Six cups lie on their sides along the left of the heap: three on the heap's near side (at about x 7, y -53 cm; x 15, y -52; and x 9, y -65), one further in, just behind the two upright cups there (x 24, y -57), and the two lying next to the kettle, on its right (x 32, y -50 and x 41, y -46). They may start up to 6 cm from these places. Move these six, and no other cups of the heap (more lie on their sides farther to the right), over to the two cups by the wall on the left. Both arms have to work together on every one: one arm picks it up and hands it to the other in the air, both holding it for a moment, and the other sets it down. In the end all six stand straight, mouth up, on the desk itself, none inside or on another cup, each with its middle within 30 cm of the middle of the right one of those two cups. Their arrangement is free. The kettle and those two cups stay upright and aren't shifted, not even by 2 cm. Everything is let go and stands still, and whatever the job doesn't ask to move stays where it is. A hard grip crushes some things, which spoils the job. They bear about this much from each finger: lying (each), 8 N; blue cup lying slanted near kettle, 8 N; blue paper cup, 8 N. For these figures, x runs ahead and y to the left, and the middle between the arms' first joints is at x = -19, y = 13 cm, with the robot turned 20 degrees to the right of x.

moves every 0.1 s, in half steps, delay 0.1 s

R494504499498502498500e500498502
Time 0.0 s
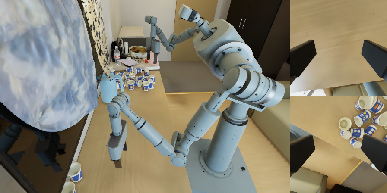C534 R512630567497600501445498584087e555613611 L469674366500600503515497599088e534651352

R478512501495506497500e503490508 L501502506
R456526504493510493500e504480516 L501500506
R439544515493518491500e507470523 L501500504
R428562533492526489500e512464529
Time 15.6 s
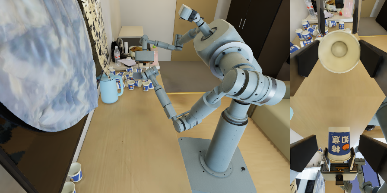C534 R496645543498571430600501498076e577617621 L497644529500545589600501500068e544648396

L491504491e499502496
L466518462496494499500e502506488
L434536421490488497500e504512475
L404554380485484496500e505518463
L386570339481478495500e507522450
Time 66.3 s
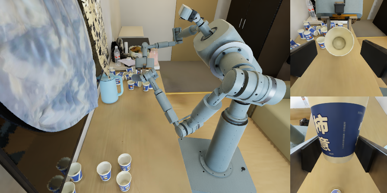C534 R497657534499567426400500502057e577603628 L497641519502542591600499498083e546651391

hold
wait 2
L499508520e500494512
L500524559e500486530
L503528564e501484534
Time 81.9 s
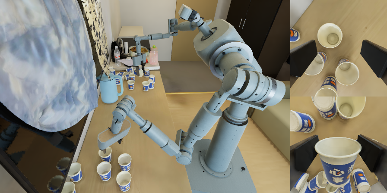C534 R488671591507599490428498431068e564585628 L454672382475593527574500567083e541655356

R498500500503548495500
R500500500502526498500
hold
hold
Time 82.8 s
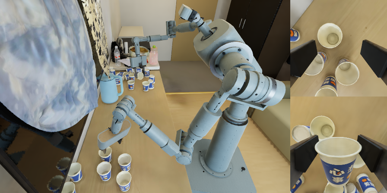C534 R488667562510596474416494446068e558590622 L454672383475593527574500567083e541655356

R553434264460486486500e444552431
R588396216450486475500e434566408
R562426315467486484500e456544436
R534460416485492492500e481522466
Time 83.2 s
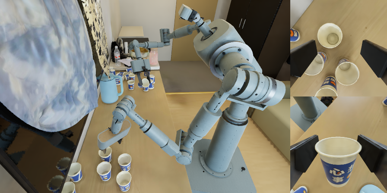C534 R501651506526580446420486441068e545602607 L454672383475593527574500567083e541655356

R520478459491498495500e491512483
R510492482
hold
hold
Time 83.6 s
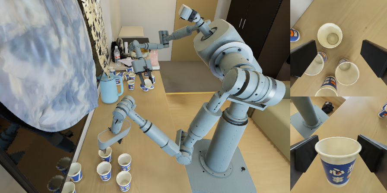C534 R503648501528577443421486440068e543605604 L454672382475593527574500567083e541655356

hold
L497496508500504502500e500500502
L494490539499516508500e499500506
L491480580496532517500e495498511
L495470620496548525500e490498518
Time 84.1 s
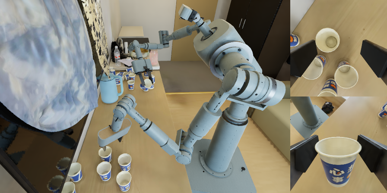C534 R503648501528577443421486441068e543605604 L453671391473592529581505558083e540654358

L502462651494560531500e487496522
L517452677495568535500e486494528
L538444697496576541500e484492533
L563438709496580545500e485492537
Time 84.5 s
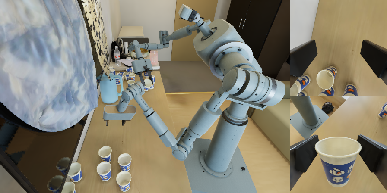C534 R503648501528577443421486441068e543605604 L456661427467585542594531511083e538653363

L589436709498582545500e485490538
L612434700501580546500e487490538
L627436682502576544500e489490538
L638444658504570542500e491490536
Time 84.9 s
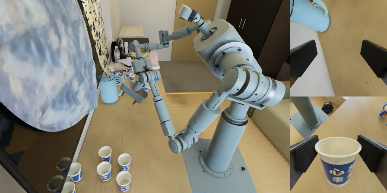C534 R503648501528577443421486441068e543605604 L478648470471574560569560460083e535651371

L634450632505560538500e494492531
L621460600505550532500e496492527
L595470569503538524500e497494521
L556484538502522512500e498496512
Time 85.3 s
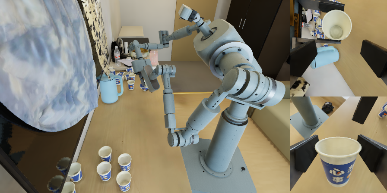C534 R503648501528577443421486441068e543605604 L500640491479566572538573443083e534650376

L520494513501508504500e499498504
L502498502
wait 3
L495518523e507502505
L487556563e514504516
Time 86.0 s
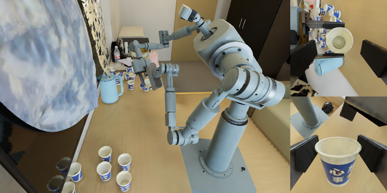C534 R503648501528577443421486441068e543605604 L504639496481565574531575442083e534650378

L485566567e517504518
L494538531e509502509
L499508506
hold
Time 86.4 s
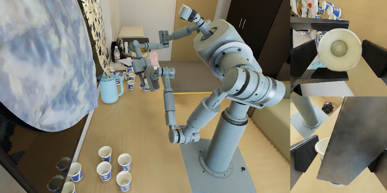C534 R503648501528577443421486441068e543605604 L502647504481565574531575442083e536650380

hold
hold
L500500500500500500483
L502500500500500500483
L500500500500500500493
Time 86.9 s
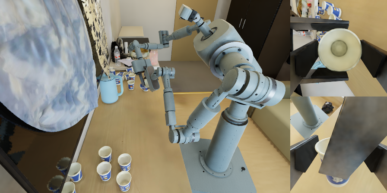C534 R503648501528577443421486441068e543605604 L502648504481565573531575441069e536650380

hold
hold
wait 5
R500500500500500500511
R500500500500500500511
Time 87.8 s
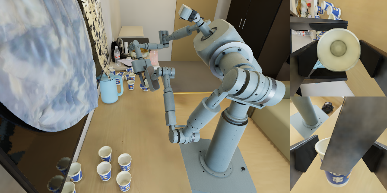C534 R503648501528577443421486441075e543605604 L502648504481565573531575441068e536650380

hold
hold
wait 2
R495486511
R489472520
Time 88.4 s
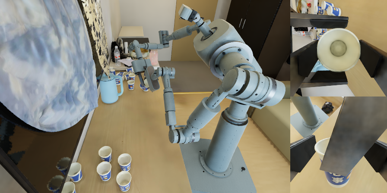C534 R503647501529577443421486441079e543604604 L502648504481565573531575441068e536650380

R481452535
R476436546
R482430555
R490430560
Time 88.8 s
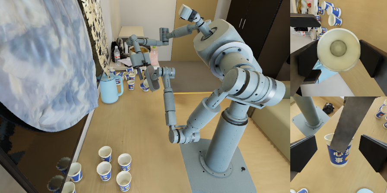C534 R500635511529577443421486441079e543598607 L502648504481565573531575441068e536650380

R499428563
R505428566
R504458540
R499488510
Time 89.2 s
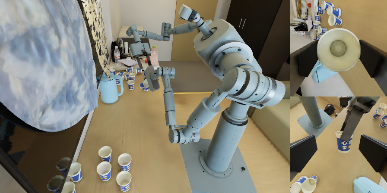C534 R500622523528577443420486441079e545591612 L502648504481565573531575441068e536650380

hold
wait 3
L491502491500494498500e504502497
L465512469498482488500e507506491
L434526437498468474500e512510482
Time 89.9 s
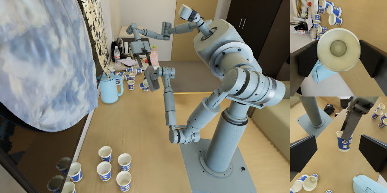C534 R500622523528577443420486441079e545590613 L500648502479566572536574443068e537651379

L405540403499452464500e518516473
L392554368498438456500e523518466
L390564340497428452500e527520462
L398572315497422448500e530520459
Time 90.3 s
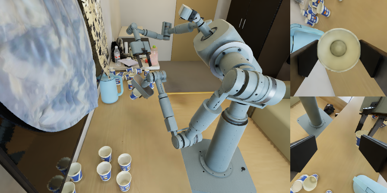C534 R500622522528577443420486441079e545590613 L478658476472575560578555468068e541654373

L416578296499418448500e536520458
L435578289499416450500e538520458
L460574290499416452500e539516460
L481566299500420458500e537514462
